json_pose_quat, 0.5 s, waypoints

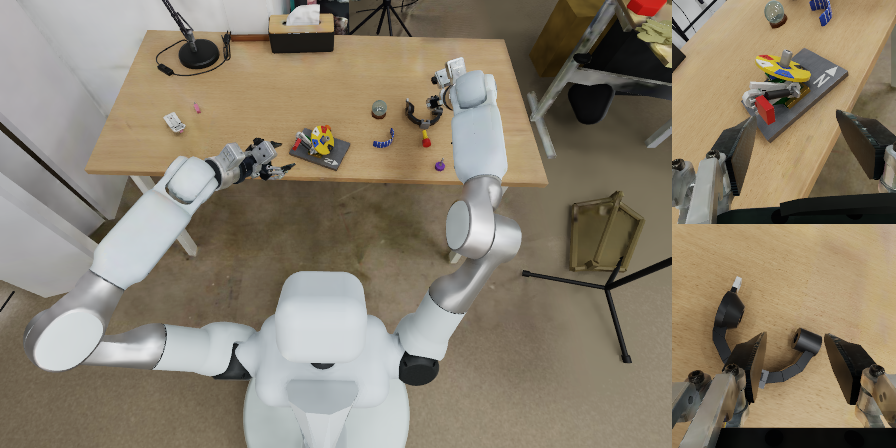R 730 -336 89, 69 1 -72, 25 -94 23, 46. L 495 109 112, 65 -58 -50, -76 -54 -36, 61. Camera -131 -18 877, 48 -1 -88, 0 -100 1
{"right": {"position": [0.730, -0.336, 0.089], "rotation": [0.062, 0.914, 0.163, 0.367], "gripper": 0.046}, "left": {"position": [0.495, 0.109, 0.112], "rotation": [0.074, 0.725, -0.474, 0.494], "gripper": 0.061}}

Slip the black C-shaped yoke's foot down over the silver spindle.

{"right": {"position": [0.740, -0.365, 0.051], "rotation": [-0.026, 0.911, -0.007, 0.411], "gripper": 0.045}, "left": {"gripper": 0.060}}
